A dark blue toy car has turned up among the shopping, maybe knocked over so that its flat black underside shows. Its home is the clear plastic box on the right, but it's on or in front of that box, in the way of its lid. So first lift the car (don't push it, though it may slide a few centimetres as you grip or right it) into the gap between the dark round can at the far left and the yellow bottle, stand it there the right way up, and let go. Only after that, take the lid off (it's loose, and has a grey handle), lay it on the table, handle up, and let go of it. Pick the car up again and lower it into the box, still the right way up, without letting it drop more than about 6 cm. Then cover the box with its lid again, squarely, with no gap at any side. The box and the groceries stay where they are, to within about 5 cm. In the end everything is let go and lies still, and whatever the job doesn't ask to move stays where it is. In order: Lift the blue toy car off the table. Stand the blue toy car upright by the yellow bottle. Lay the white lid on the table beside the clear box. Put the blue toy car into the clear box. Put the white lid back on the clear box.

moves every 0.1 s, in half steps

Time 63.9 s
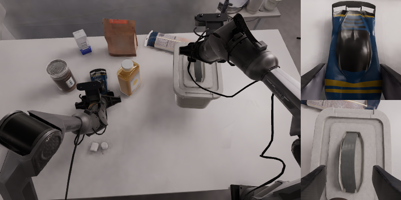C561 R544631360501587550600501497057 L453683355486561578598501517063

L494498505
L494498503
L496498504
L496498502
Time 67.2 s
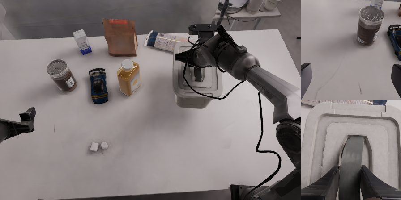C561 R543646367501586550600501498024 L406636314494557582600501506098

L518502481498510500500
L519504490498508498500
L519506494498508498500
L518506496498506496500
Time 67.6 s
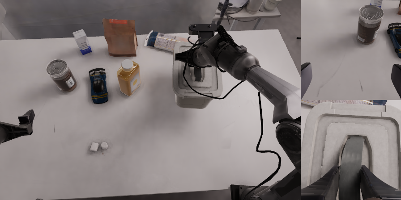C561 R543646367501586550600501498024 L406636312494557582600502506098

L518506497498506496500
L518506497498506496500
L514504497500506496500
L510504499
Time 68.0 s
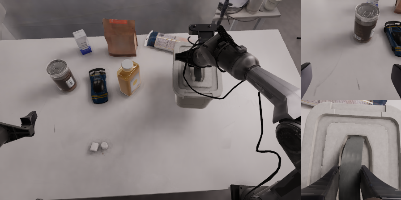C561 R543646367501586550600501498024 L408637312497558582600501503098

L506500500
hold
hold
hold
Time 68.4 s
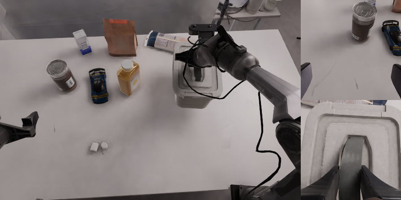C561 R543646367501586550600501498024 L409637312498558582600501502098

hold
hold
hold
hold
R500484500
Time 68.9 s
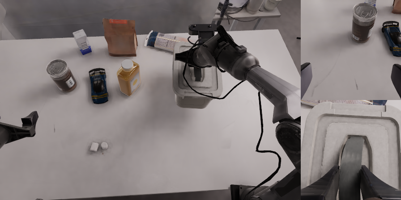C561 R543646367501586550600501497024 L409637312498557582600500502098

R502466500
R515446493
R525430486
R563442467502504504490
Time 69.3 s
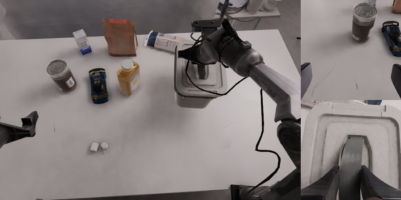C561 R547642366503587549600498497024 L409637312498557582600500502098

R594456452504508504490
R622476438504510504490
R630488434504508504490
R630490436506508504490
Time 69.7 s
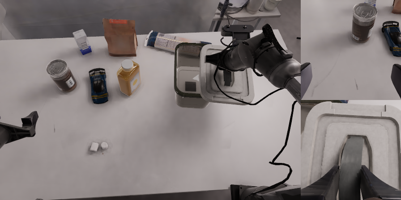C561 R566640358506588547600498492024 L409637312498557582600500502098

R628488438506506504490
R621506442508506505490
R615526445508506505490
R586568459508504505490
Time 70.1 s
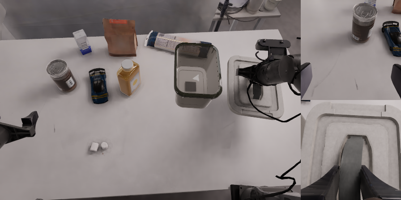C561 R591645347508588546599498486024 L409637312498557582600500502098

R558598475508502503490
R533610489510502503490
R522612498510502503490
R514592503510502503490
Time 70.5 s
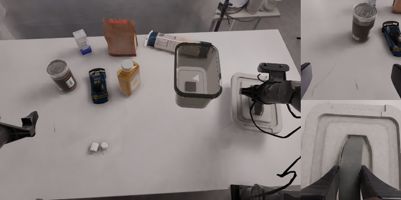C561 R598665342507588546599499486024 L409637312498557582600500502098

R509572507510502501490
R503548508510502501490
R501536510508502501490
R499524508508502501490
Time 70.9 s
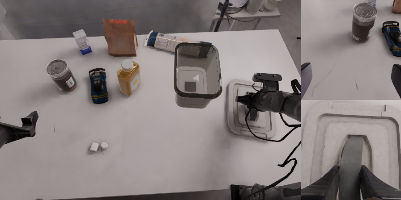C561 R599675342507588547599499486024 L409637312498557582600500502098

R499516508506502502490
R500506506506502502490
hold
hold
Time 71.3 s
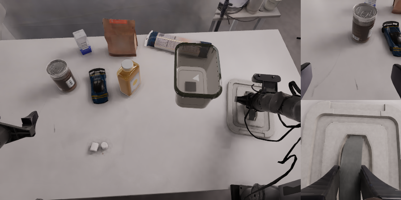C561 R599677344507587549599500486024 L409637312498557582600500502098

hold
hold
hold
hold
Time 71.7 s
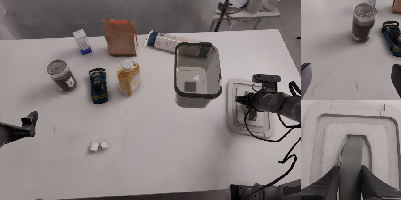C561 R599677344507586550599500486024 L409637312498557582600500502098

hold
R498500496
R498500496
hold
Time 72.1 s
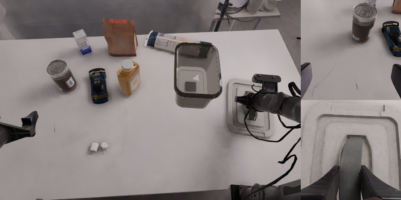C561 R599677344507586550599501485024 L409637312498557582600500502098

hold
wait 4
R498500500498500500531
R498500500498500500531
R498500500500502500525
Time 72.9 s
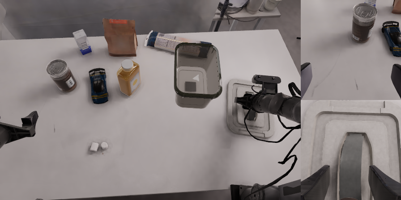C561 R599677343507587549599501484050 L409637312498557582600500502098

R500496504502500498506
R501494506
R501494508
R501494508
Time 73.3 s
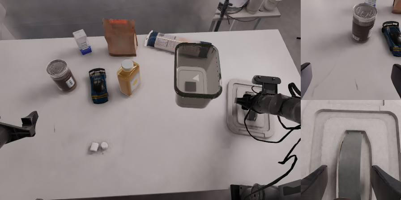C561 R599677342507587548599501484053 L409637312498557582600500502098

R501494508
R501494508
R500476500
R501458492
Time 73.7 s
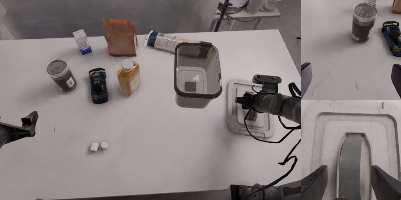C561 R599675342508586550599500484053 L409637312498557582600500502098

R492436477
R485426467496498502500
R458428452490494501500
R433436442484488501500
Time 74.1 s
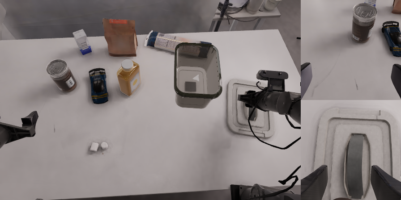C561 R596665339507586550599500486053 L409637312498557582600500502098

R404454426478486496500
R388470417475484492500
R373482429477488488509
R366490449481492488509
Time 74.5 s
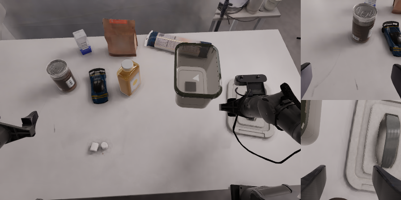C561 R574658327505591540600495499060 L409637312498557582600500502098

R360498474489498491514
R356506488493500493510
R354520492494502498514
R354526492496502498510
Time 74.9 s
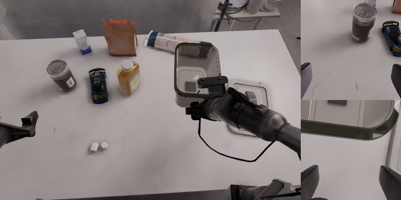C561 R548658325505592538600494502078 L409637312498557582600500502098

R356526496500502498512
R355524502504500498508
R357518512508498499508
R356516520512496499505
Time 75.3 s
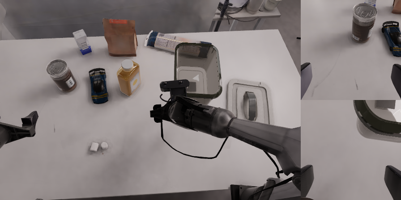C561 R524661325502591541600495505089 L409637312498557582600500502098

R357512528516496499506
R359512534518494499500
R360512539520494502500
R362512543522494502500
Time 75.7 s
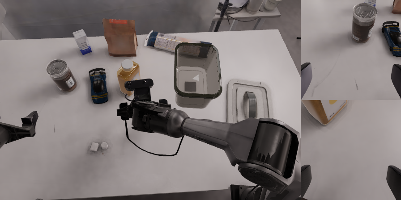C561 R495663331496586551599498510095 L409637312498557582600500502098

R364512547526494502500
R363512553528492502500
R375512556530494502500
R385510557530494504500
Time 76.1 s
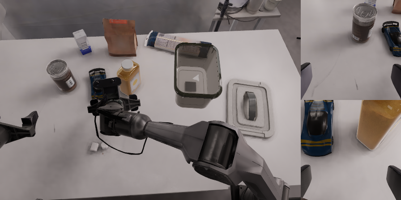C561 R470666339489577563599501516095 L409637312498557582600500502098

R409510553528496502500
R426508548526498502500
R449506538520500500500
R463506531518502499500
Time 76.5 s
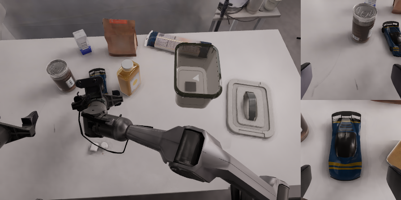C561 R456667346484567572598503520095 L409637312498557582600500502098

R478504522512502499500
R486504519510502499500
R497504512506502497500
R505504508504504496500
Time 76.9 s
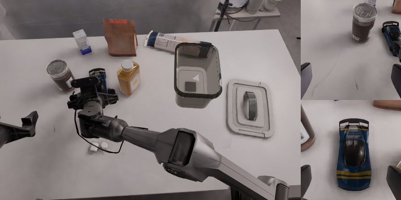C561 R453668348482564575598503521095 L409637312498557582600500502098

R510502505502504496500
R510502505
R510502505
R510502503
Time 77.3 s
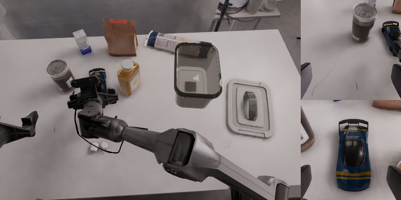C561 R453668348483563576598503520095 L409637312498557582600500502098

R508502503
R506502502
hold
hold
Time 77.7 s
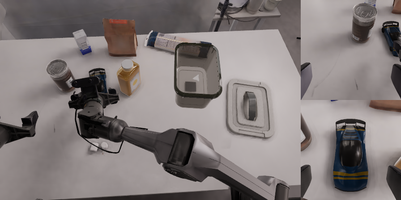C561 R454668349484563576598501519095 L409637312498557582600500502098

hold
R499514508
R499528514
R498544522
R500552530
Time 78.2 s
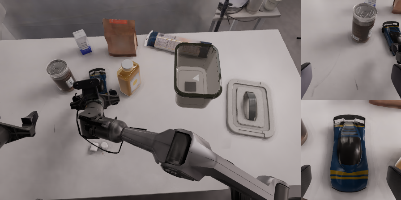C561 R454673350486563576598500518095 L409637312498557582600500502098

R497550532
R496544530
R494534524
R492528519
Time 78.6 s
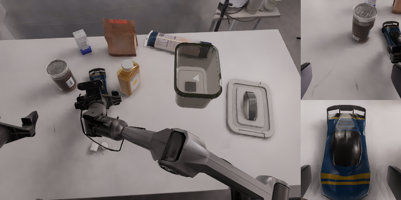C561 R455681354487564576598499518095 L409637312498557582600500502098

R493520515
R493516515
R495506512500500502489
R497500508500500502489
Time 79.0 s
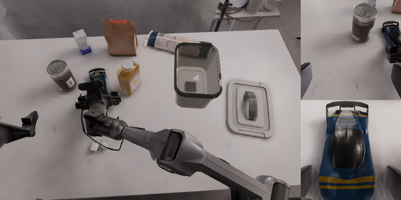C561 R454683355486563576598500518087 L409637312498557582600500502098

R500498506500500502494
hold
hold
hold
R502500502500500502460
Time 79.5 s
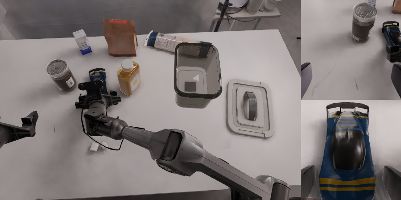C561 R454683356486563576598500518077 L409637312498557582600500502098

R500500502500500502460
R500500500500500500460
R500498500500500500460
R500498500500500500460
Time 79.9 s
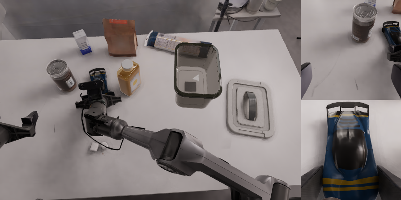C561 R454683356486563576598500518064 L409637312498557582600500502098

R500500500500500500460
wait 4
R503480492
R505462484
R506434472
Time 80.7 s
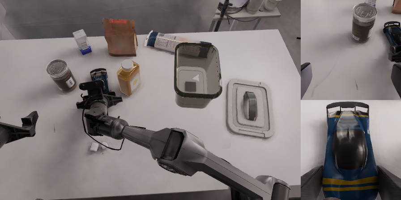C561 R455683355487564576598499518064 L409637312498557582600500502098

R503404464
R503370458503498506490
R508348456505496506490
R522338458507492507490
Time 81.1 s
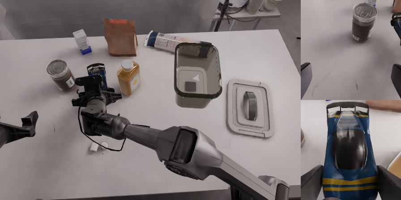C561 R457665349485563576598501519064 L409637312498557582600500502098

R532336456508492505490
R563348469506496504490
R586362481
R619396498498504502490
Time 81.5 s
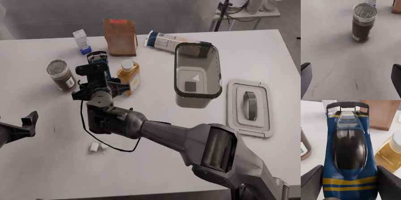C561 R464644344482562577598502522064 L409637312498557582600500502098

R639424514494510501490
R652458525492514501490
R652480527490514501490
R648494526490514501490
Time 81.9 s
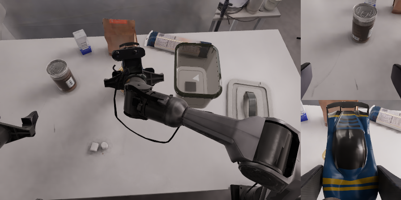C561 R494636348491567574599501512064 L409637312498557582600500502098

R645502524490514501490
R645506524490514501490
R645508524490514501490
R637508523492512501490
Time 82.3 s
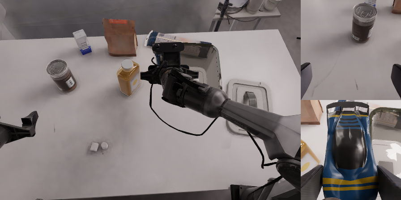C561 R520639352499572569600500501064 L409637312498557582600500502098

R629508523494510501490
R605504517496508502490
R585502513496506502490
R557498511
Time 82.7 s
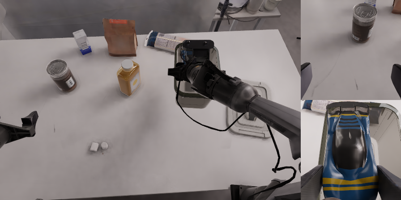C561 R538642354505575566600499494064 L409637312498557582600500502098

R541496509500500504490
R526492506
R518490505502500504490
R506488504
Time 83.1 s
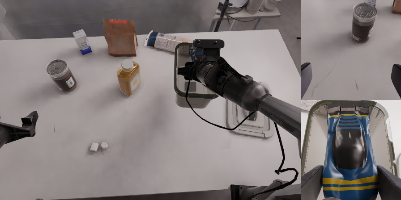C561 R546643355506577564600499492064 L409637312498557582600500502098

R498488504
R492488503504498502490
R492488503504496502490
R492488503504498504490
R492488503504498502490
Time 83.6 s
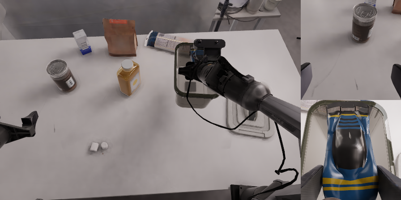C561 R546643355506577564600499493064 L409637312498557582600500502098

R492490503
R494492503
R494492503
R494492501
R496494502
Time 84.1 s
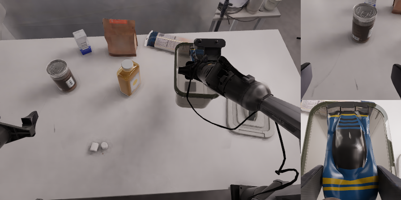C561 R546642355505576564600499493064 L409637312498557582600500502098

R498494502
R498496502
hold
hold
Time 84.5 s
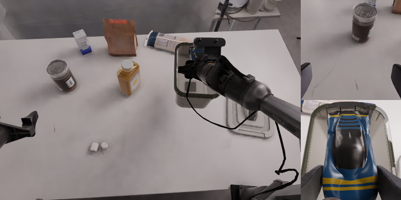C561 R545641356505576565600500493064 L409637312498557582600500502098

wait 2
R502522504494500501490
R501544506486500501490
R497572510478500502490
R499596512472502502490
R501600510470502502490
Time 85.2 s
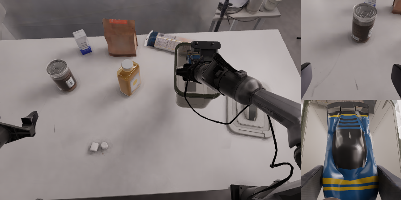C561 R545649357504581558600500493064 L409637312498557582600500502098

R501596510472502502490
R501578508476500504490
R501564508480500504490
R501548506486500503490
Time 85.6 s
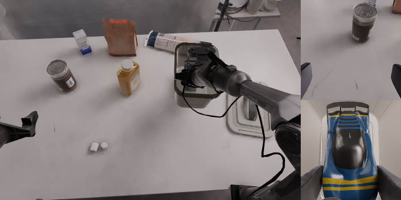C561 R545663358504589546600500493064 L409637312498557582600500502098

R500538504488500503490
R500526502492502501490
R500516500
R502512500
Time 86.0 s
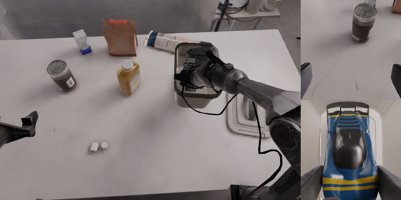C561 R545665359503590543600500493064 L409637312498557582600500502098

R502512498
R504512496
R504512496
R504510496
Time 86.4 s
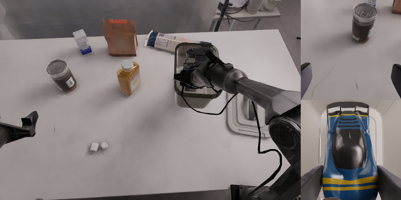C561 R545666359503590543600500493064 L409637312498557582600500502098

R502508496
R502506498
R502504498
hold
